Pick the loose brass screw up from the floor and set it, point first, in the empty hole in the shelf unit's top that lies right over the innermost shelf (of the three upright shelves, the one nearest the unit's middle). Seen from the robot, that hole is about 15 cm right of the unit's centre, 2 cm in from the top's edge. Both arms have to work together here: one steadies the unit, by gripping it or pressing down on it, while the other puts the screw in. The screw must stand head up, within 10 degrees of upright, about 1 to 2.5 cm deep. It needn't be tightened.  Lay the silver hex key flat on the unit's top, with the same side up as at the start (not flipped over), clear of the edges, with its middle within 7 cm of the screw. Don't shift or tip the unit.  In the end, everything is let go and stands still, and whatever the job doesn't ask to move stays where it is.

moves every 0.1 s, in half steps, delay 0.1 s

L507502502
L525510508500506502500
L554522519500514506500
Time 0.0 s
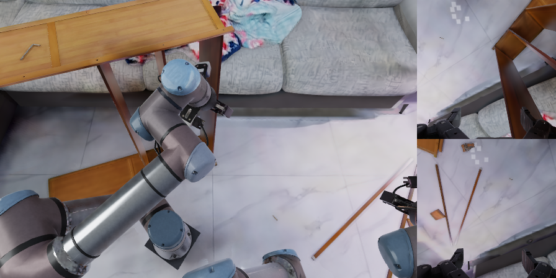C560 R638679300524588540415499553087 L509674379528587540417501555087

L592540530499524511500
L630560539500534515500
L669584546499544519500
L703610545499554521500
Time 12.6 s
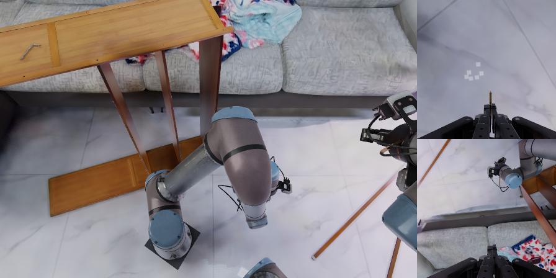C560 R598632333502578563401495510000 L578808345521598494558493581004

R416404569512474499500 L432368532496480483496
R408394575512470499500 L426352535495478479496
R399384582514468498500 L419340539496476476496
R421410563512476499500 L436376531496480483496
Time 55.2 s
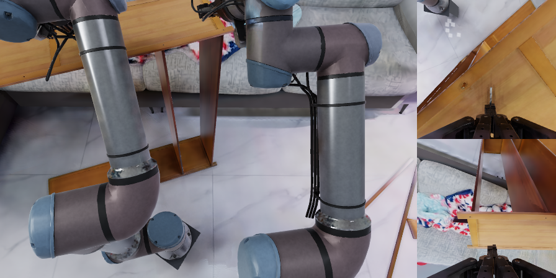C560 R506604403471564571407500463000 L425624395513594532407500537002

hold
hold
hold
hold
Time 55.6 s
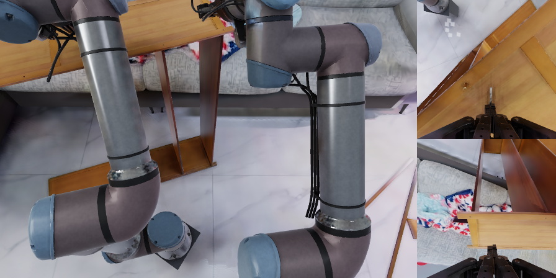C560 R506604403471564571407500463000 L425624395513594532407500537002

hold
L498502500
L498504500
hold
L500506500
L500506498
L500504498
L500506498
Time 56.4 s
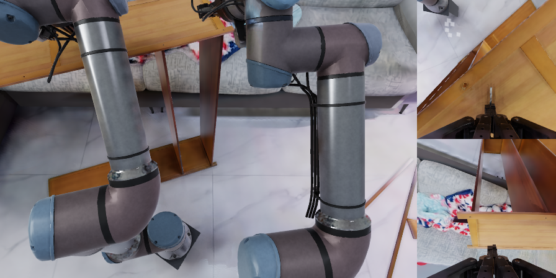C560 R506604403471564571407500463000 L425624395513594532407500537002

L500506498
L500504500
L500506500
L500506500
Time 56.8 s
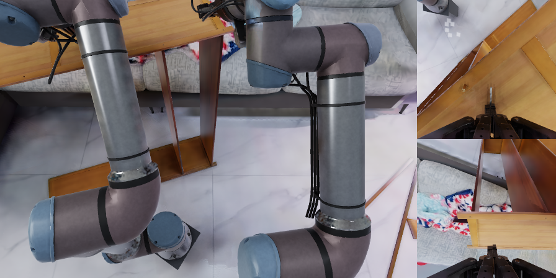C560 R506604403471564571407500463000 L425625395513594532407500537002

L500506500
L500500500
hold
L500498500
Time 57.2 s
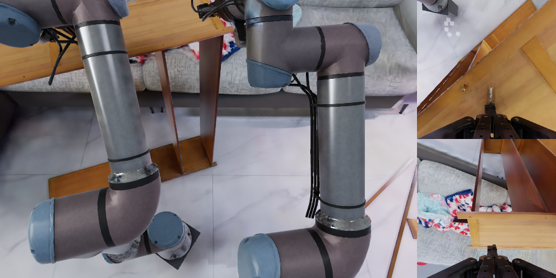C560 R506604403471564571407500463000 L425625395513594533407500537002

L500496500
hold
hold
L500500500500500500520
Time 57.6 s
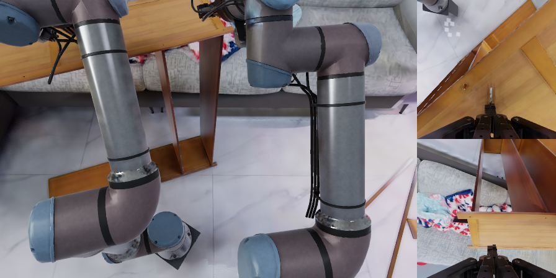C560 R506604403471564571407500463000 L425625395513594532407500537002

L500500500500500500520
L500500500500500500520
L500500500500500500520
L500500500500500500510
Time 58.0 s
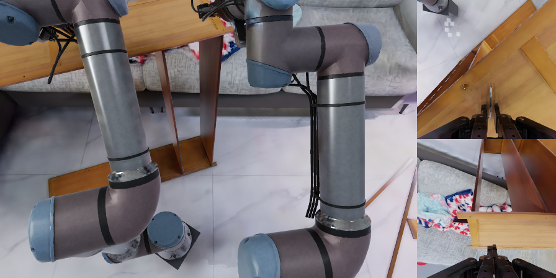C560 R506604403471564571407500463000 L425624395513594532407500537017

hold
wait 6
L501466496
L504432493
L513406472500500500540
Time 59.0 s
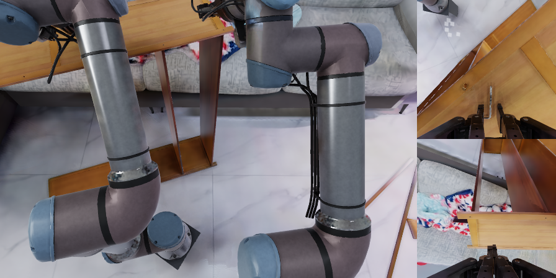C560 R506604403471564571407500463000 L425623395513594532407500537022

L521392451500500500540
L531388434500500500540
L534388423500500500540
L528416439500500500536
